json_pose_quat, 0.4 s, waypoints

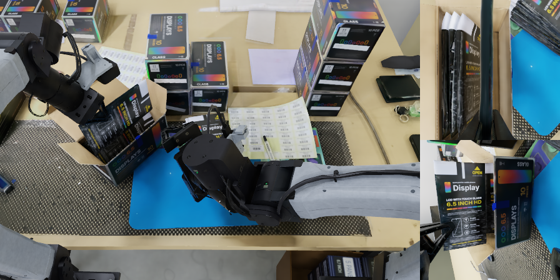R 221 86 186, 69 56 -46, -29 -36 -88, 97. L 310 250 183, 27 -37 -89, -62 -77 13, 8. Camera -129 24 731, 57 0 -82, 2 -100 1
{"right": {"position": [0.221, 0.086, 0.186], "rotation": [0.459, -0.789, 0.328, -0.245], "gripper": 0.097}, "left": {"position": [0.310, 0.250, 0.183], "rotation": [0.134, 0.922, -0.308, 0.193], "gripper": 0.008}}

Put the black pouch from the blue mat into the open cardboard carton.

{"right": {"rotation": [0.456, -0.791, 0.326, -0.244], "gripper": 0.098}, "left": {"position": [0.315, 0.247, 0.140], "rotation": [0.134, 0.921, -0.308, 0.196], "gripper": 0.002}}
